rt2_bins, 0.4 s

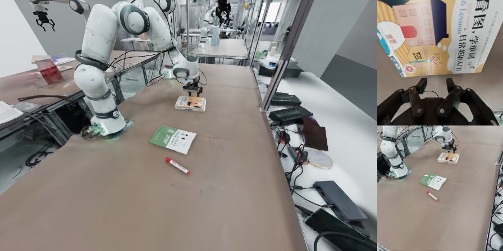R 411 538 40, -2 41 -91, -100 -3 1, 55. Camera 649 -514 580, -20 74 -64, 96 27 0

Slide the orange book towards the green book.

0 128 128 127 128 128 128 37
